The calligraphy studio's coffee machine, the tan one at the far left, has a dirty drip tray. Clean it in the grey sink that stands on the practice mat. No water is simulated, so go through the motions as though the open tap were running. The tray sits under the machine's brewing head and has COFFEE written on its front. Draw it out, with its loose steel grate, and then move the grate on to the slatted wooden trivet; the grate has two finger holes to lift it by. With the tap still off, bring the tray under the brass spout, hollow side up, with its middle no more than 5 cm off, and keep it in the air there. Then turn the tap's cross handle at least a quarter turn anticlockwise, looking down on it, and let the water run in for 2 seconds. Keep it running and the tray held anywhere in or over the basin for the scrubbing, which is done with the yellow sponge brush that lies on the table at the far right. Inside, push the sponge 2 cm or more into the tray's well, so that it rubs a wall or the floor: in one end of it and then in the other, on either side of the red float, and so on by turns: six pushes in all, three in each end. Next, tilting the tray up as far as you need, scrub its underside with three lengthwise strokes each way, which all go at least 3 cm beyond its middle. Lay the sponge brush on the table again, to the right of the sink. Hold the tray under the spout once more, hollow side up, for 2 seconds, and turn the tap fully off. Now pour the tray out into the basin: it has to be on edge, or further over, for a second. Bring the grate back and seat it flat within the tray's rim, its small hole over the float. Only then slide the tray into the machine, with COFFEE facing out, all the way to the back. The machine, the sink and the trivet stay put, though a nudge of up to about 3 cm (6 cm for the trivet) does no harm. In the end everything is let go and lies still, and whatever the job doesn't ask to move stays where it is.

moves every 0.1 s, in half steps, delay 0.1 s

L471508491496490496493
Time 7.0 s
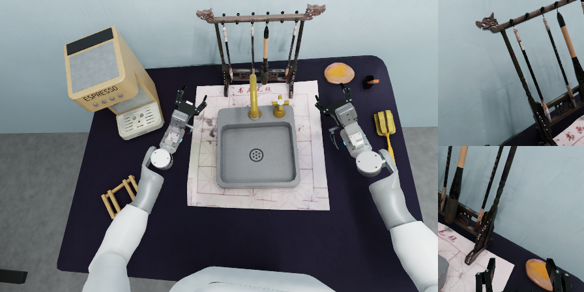C568 R564682362478508597590463524073e596660220 L452678370538501592587534464073e402663233

L444516482491480491493
L442518480489480491495
L443518478489482491492
L435516476489478491493
L441518478491480493495
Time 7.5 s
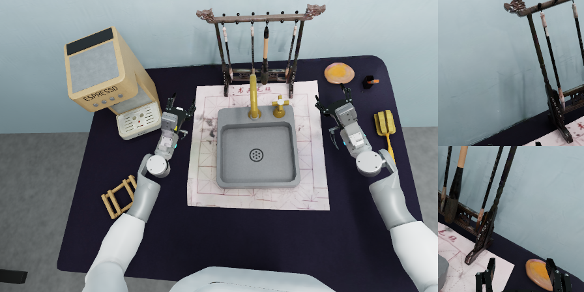C568 R564682362478508597590463524073e596660220 L439682366524506597594525475062e400663226

L443516478491482493492
L435520476489478491493
L442516480491480491495
L443516478491480491492
L437518476489478491493
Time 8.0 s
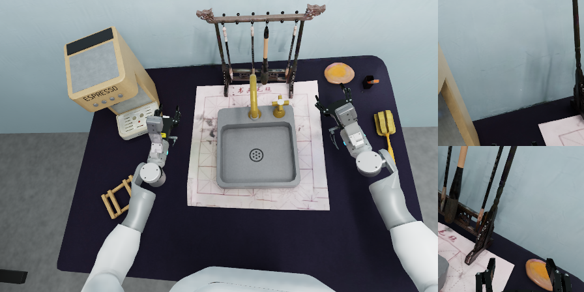C568 R564682362478508597590463524073e596660220 L424686361507514599598517491051e399663219

L444516480491482491495
L444516480491480491492
L435518476489478489493
L445516477491480491495
L441516478491480493492
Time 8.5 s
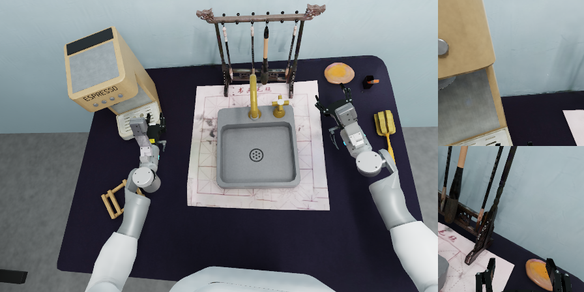C568 R564682362478508597590463524073e596660220 L409690356490523597599509508039e399663214

L444518480489480491493
L444514482491480491495
L469506489495488494500
L477508488496492496493
L475508488495492494493
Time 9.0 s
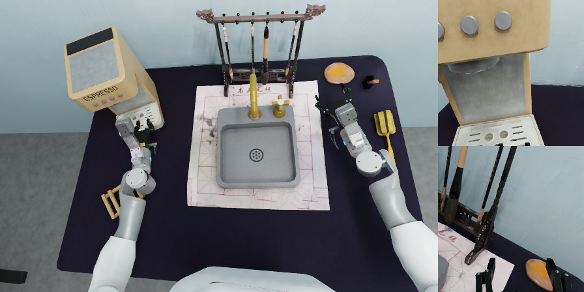C568 R564682362478508597590463524073e596660220 L397694352478530593598504522031e400664211

L473508489495490494495
L477506492498492496500
L483506494498494496500
L483506494498494498500
L483506492498494498500
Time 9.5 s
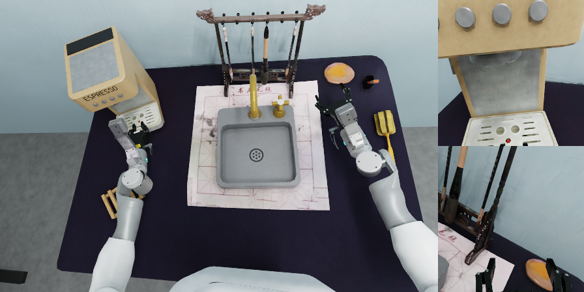C568 R564682362478508597590463524073e596660220 L391695350474533590596501528025e401664211

L485508491496494496500
L485508493496494496500
L492502497
L496500498
hold
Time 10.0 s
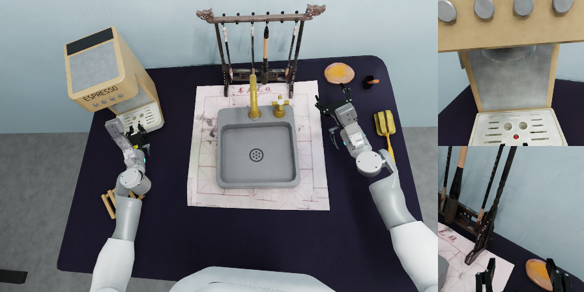C568 R564682362478508597590463524073e596660220 L388696349471536589595501531025e401664211

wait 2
L493512527
L487522554
L488520560
L488522560
L486528564
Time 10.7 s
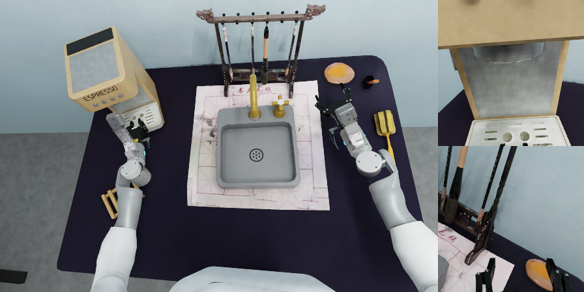C568 R564682362478508597590463524073e596660220 L386700357471536589595500531025e402665219

L491520545
L496514522
L501516510
L509514485492502497500
L514508464481502496500
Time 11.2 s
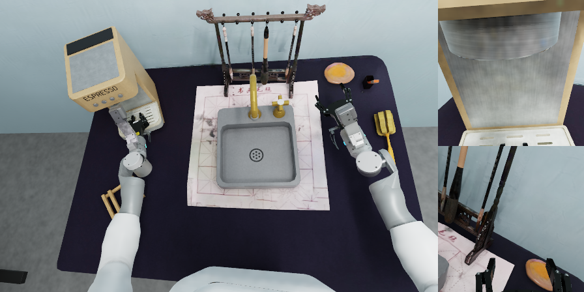C568 R564682362478508597590463524073e596660220 L384704364471537588595500532025e404665226

L518508440473500493500
L523508429469500491500
L517506448477502492500
L519504448477502492500
L522502437471500493500
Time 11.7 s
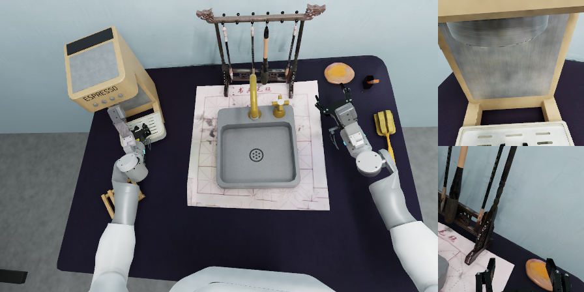C568 R564682362478508597590463524073e596660220 L389705352474556579595500531025e402665220

L519502452479500494500
L532500461485500493500
L548502457483500494500
L545502469487502495500
L544500475492502497500
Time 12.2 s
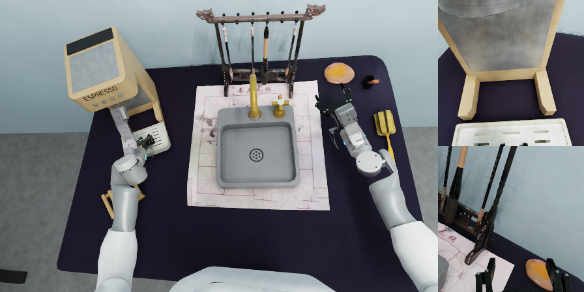C568 R564682362478508597590463524073e596660220 L396706340477571567595501531025e405667217

L546502475490500497500
L550502477491500495500
L535500486e500500498
L529500489498502498500e488494497
L523502486
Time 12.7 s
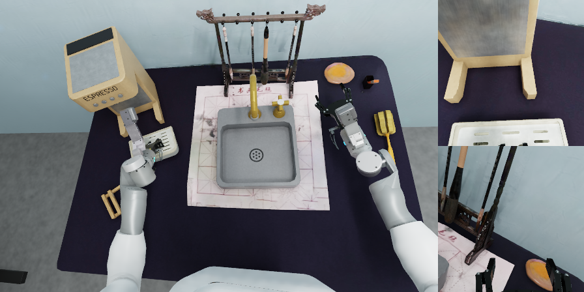C568 R564682362478508597590463524073e596660220 L405706335479575563595500532025e410669216

L525502487496502500500
L521502490
L521502492e490496499
L518502494e482492500
L500502496
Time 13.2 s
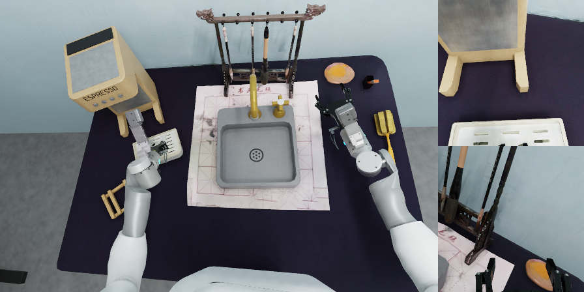C568 R564682362478508597590463524073e596660220 L410706332479576561595500531025e409669215

L490502499
L486502501
L490502501498500500484
L496502500498500498484e486494503
L498500500500500500490e486494501
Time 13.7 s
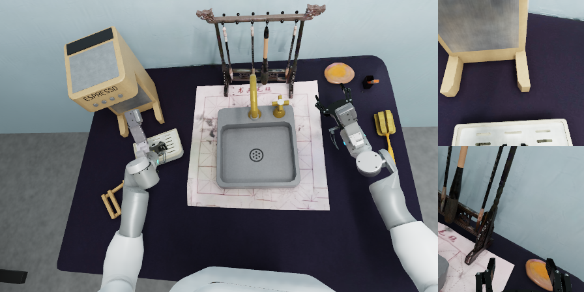C568 R564682362478508597590463524073e596660220 L408706332480577561595500531016e406667215

hold
hold
hold
L500500500500500500505
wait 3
L500486500
L500472500
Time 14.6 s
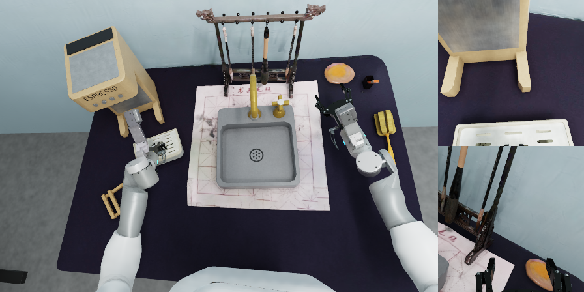C568 R564682362478508597590463524073e596660220 L408706332480577561595501531013e405666215

L486468477502494500500
L471474453502490500500e484488457
L476490458500492500500e476486464
L470496459500492502500
L466500447500488500500
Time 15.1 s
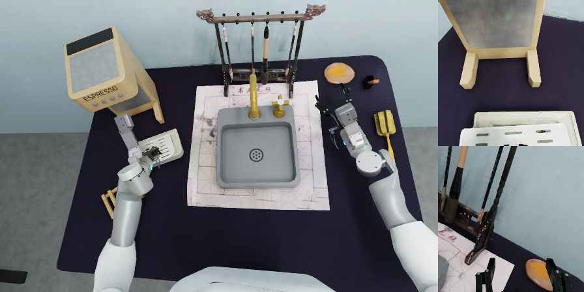C568 R564682362478508597590463524073e596660220 L404701325477576560594501535013e403665209

L462502440500488500500
L463504437500488498500
L461504436500488500500
L466504439500488500500
L465504437498488500500
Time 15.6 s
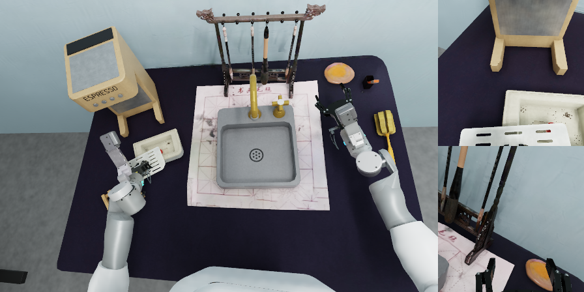C568 R564682362478508597590463524073e596660220 L395701311471576558590500544013e402661195

L463504437500488500500
L464502443500488500500
L476502462498492500500
L483500470500494500500
L483500472502494500500
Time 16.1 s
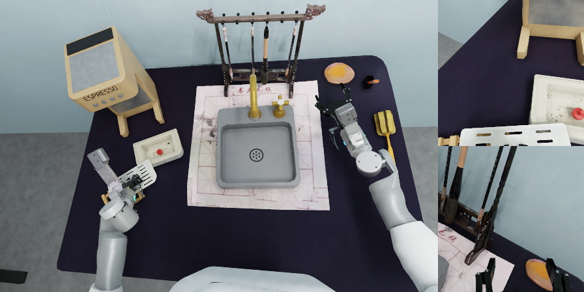C568 R564682362478508597590463524073e596660220 L388702299466577555586501552013e404657184

L481502470500494500500
L483500476500494500500
L488500481
L490500485500496500500
L490500485
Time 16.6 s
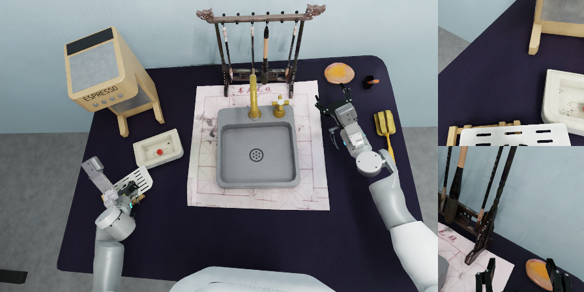C568 R564682362478508597590463524073e596660220 L385702293464577554584500555013e405654178

L490498485500496500500
L490498485
L491498489
L495500494
hold
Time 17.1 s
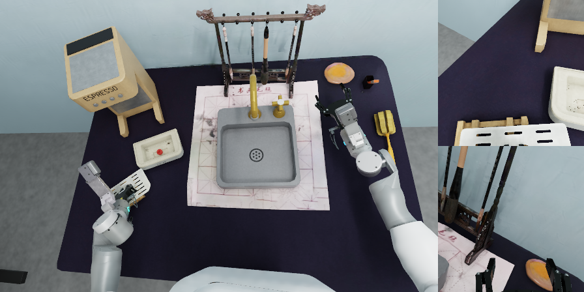C568 R564682362478508597590463524073e596660220 L383703290464577553583501556013e406652176

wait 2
L475512488
L449524477500498500500
L447524475
L464524484
L473528489
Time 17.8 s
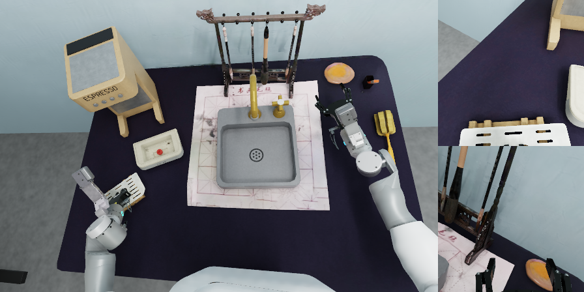C568 R564682362478508597590463524073e596660220 L376706287463577553582500557013e405650173

L481528490
L491522495
L500512500498500500514
L500504500
L498498500498500500505
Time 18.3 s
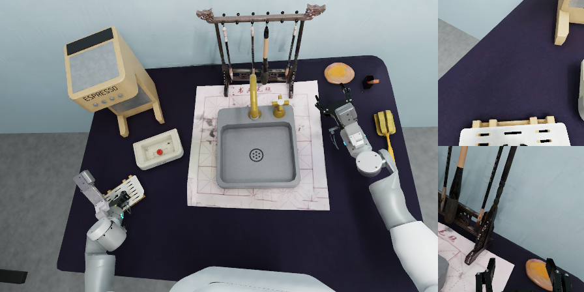C568 R564682362478508597590463524073e596660220 L374711286463577552582501557020e404649173

hold
L498486500
L500472500
L498452502502500500516
L498442500500500500516
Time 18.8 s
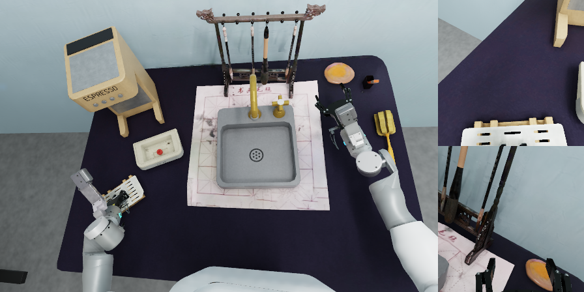C568 R564682362478508597590463524073e596660220 L374707286463577552582501557024e404649173

L496460500500500502510
L496484502
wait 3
L500498500e500502500
L502498504500502502500e500502502
L505498512501506506500e498502504
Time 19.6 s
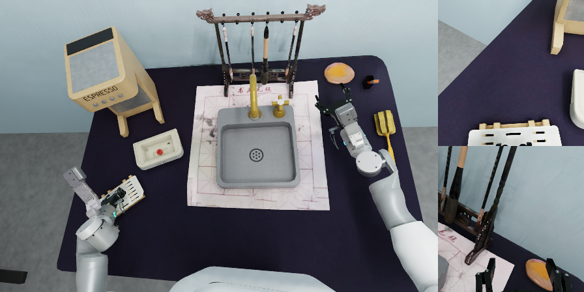C568 R564682362478508597590463524073e596660220 L374701286463577552582502557037e404648173

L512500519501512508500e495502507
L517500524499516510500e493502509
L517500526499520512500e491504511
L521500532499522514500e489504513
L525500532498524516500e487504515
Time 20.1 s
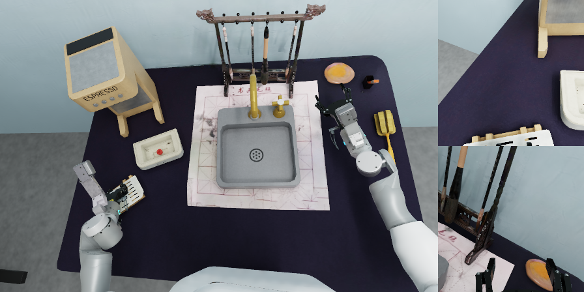C568 R564682362478508597590463524073e596660220 L376700291462573557588510546037e403649174

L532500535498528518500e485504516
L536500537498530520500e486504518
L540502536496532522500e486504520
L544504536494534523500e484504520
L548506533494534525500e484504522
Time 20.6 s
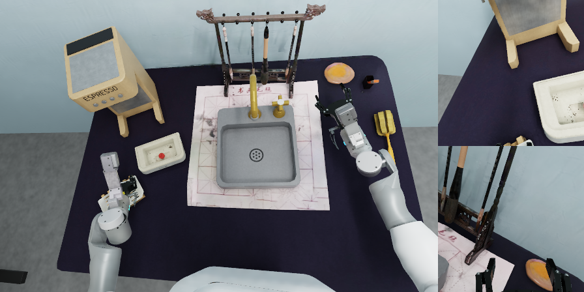C568 R564682362478508597590463524073e596660220 L383699300464567565593528522037e400650178

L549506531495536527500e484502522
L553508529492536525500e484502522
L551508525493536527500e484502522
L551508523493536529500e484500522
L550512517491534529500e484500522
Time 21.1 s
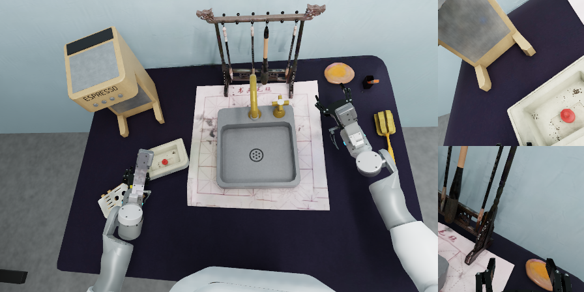C568 R564682362478508597590463524073e596660220 L395700307470562572585552491037e396650183

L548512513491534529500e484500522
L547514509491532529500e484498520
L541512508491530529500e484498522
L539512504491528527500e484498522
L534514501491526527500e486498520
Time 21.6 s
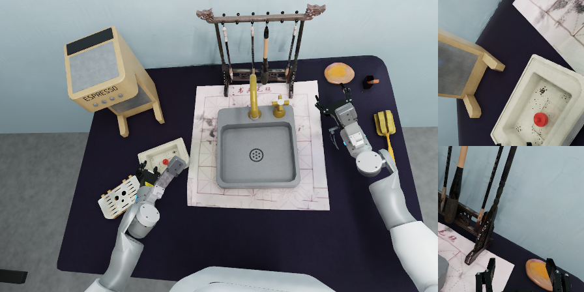C568 R564682362478508597590463524073e596660220 L405701310474559576562571466037e392650188

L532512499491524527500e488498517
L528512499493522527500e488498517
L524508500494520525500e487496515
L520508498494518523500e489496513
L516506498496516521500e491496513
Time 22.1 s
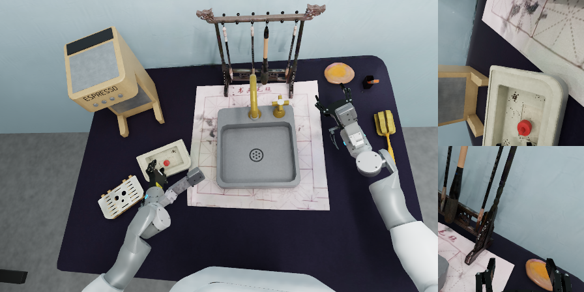C568 R564682362478508597590463524073e596660220 L412703311475557578535580452037e389649192

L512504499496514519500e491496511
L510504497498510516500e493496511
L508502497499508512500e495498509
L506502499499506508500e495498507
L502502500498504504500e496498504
